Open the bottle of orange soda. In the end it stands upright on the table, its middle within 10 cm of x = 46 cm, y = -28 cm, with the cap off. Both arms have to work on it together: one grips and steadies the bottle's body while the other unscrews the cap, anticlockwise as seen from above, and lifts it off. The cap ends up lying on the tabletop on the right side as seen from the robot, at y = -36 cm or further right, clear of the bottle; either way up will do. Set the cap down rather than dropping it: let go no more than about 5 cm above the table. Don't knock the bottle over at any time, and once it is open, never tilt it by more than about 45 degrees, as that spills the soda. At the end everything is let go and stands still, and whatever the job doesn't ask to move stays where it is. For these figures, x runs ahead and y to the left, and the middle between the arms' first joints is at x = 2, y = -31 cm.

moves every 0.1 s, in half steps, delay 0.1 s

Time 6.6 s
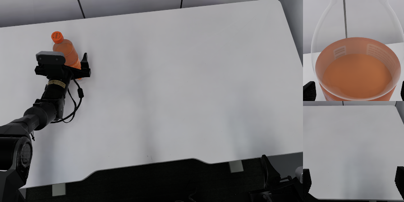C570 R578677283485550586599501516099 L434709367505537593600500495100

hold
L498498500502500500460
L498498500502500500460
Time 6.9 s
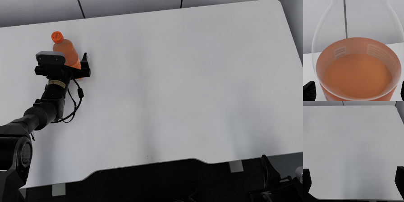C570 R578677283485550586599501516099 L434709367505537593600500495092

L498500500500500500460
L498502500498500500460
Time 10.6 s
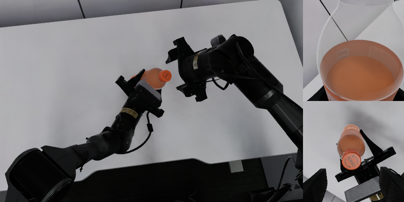C570 R513668330465589528538541417059 L500702343539529587574546452060

R470548516501500504492
R467558520501500504494
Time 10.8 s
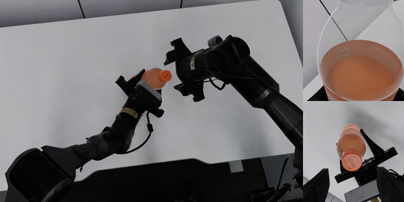C570 R511671331464589528539542418054 L500702343539529587574546452060

R476550517502500502490
R482536514502500502492
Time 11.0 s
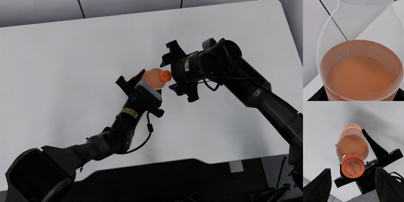C570 R509675332464589528538542418048 L500702343539529587574546452060

R491520509
R495510505
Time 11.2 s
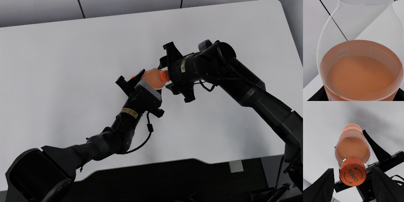C570 R508678333463589528538542418043 L500702343539529587574546452060

R500506502
R500506502
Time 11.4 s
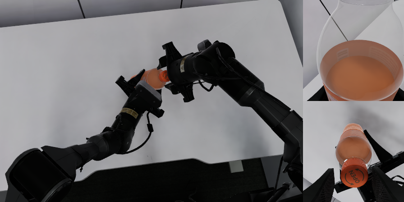C570 R507678333463588528538542418043 L500702343539529587574546452060

R500506502
hold
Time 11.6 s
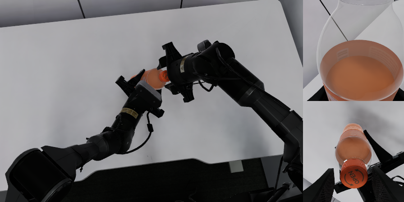C570 R507678333463588528538542418043 L500702343539529587574546452060

hold
hold
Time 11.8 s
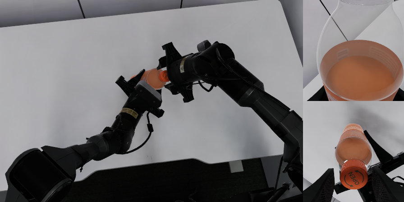C570 R507679333463588529538543418043 L500702343539529587574546452060

hold
R502500500500500500472
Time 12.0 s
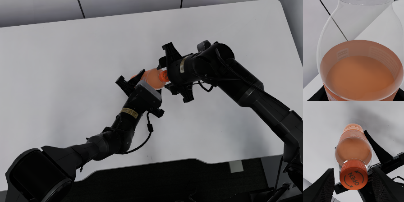C570 R507679333463588529538543418043 L500702343539529587574546452060

R502500500500500500472
R502498500500500500485
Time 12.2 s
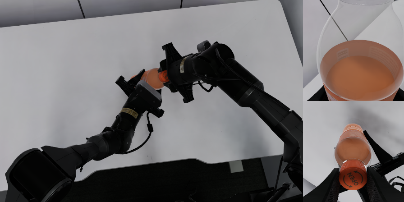C570 R507679333463588528538543418030 L500702343539529587574546452060

R502498500500498498486
R502498500513468490486
R502498500527438479490
